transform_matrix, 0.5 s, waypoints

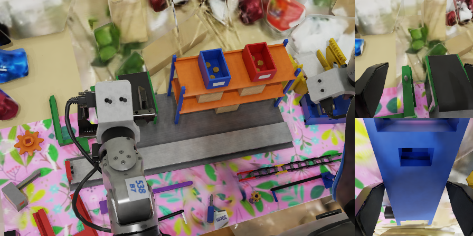R 279 -315 30, -5 -24 -97, 98 -20 0, 64. L 359 143 122, 93 -13 -35, -14 -99 -1, 82. Camera 20 194 715, 40 -21 -89, -28 -95 10
right matrix: 0.191 0.980 -0.052 0.279 0.950 -0.198 -0.242 -0.315 -0.248 -0.003 -0.969 0.030; gripper: 0.064
left matrix: 0.346 -0.142 0.927 0.359 -0.057 -0.990 -0.130 0.143 0.936 -0.007 -0.351 0.122; gripper: 0.082

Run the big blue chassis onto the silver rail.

right matrix: 0.189 0.980 -0.056 0.277 0.949 -0.197 -0.247 -0.316 -0.253 -0.006 -0.967 0.028; gripper: 0.042
